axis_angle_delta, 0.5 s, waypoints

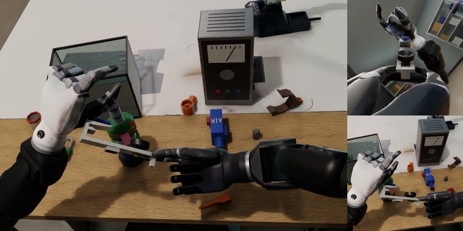R 326 -12 196, -15 84 52, 29 54 -79, 31, tips -19 74 181, -21 130 190, -26 87 129, -44 91 126, -64 96 121. L 396 46 310, 65 -76 -5, -12 -17 98, 38, tips 10 93 158, 9 159 163, 19 114 109, 37 109 105, 54 114 103. Camera 12 -189 710, 60 23 -76, 19 -97 -14

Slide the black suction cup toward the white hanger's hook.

right position: 0.1 0.6 0.1; rotation: 0.63 -0.33 0.71 1.0; gripper: 0.0
left position: 0.0 0.0 0.0; rotation: -0.24 0.84 -0.48 0.4; gripper: 4.3; thumb: 0.0 0.0 0.0; index: 0.0 0.0 0.0; ring: 0.0 0.0 0.0
